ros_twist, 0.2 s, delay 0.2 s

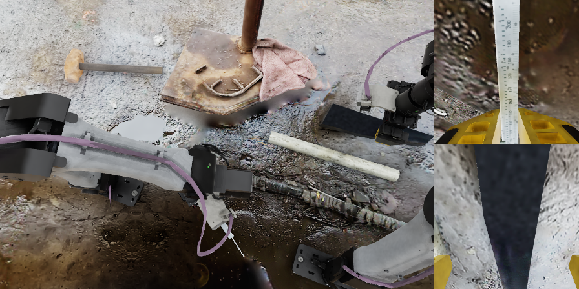R 396 -310 96, 4 0 -100, 100 4 4, 94. L 68 62 36, -2 4 -100, -81 59 4, 13. Camera 15 -5 708, 26 10 -96, 36 -93 -1

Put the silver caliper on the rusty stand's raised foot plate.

right_twist: {linear: {x: 0.000, y: 0.000, z: 0.000}, angular: {x: 0.00, y: 0.00, z: 0.00}}
right_gripper: {position: 0.094}
left_twist: {linear: {x: 0.000, y: -0.002, z: 0.026}, angular: {x: 0.01, y: -0.01, z: -0.01}}
left_gripper: {position: 0.000}
